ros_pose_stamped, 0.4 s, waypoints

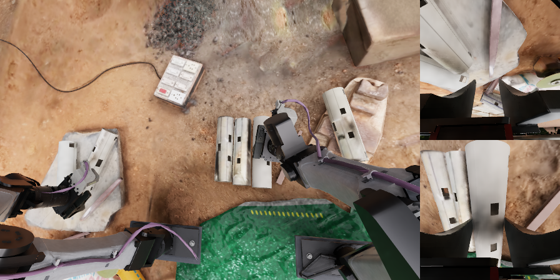R 286 -50 76, 44 28 -85, -3 -95 -32, 60. L 85 565 130, 2 1 -100, -67 -75 -2, 47. Camera 153 -4 742, 24 19 -95, 5 -98 -19
right_pose: {position: {x: 0.2865, y: -0.0498, z: 0.0761}, orientation: {x: -0.962, y: 0.049, z: -0.220, w: 0.156}}
right_gripper: {position: 0.0604}
left_pose: {position: {x: 0.0847, y: 0.5648, z: 0.1303}, orientation: {x: -0.934, y: 0.356, z: -0.008, w: 0.008}}
left_gripper: {position: 0.0468}

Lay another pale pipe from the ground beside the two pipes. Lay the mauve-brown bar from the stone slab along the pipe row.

right_gripper: {position: 0.0400}
left_pose: {position: {x: 0.0795, y: 0.5588, z: 0.1236}, orientation: {x: -0.934, y: 0.356, z: -0.002, w: -0.004}}
left_gripper: {position: 0.0463}
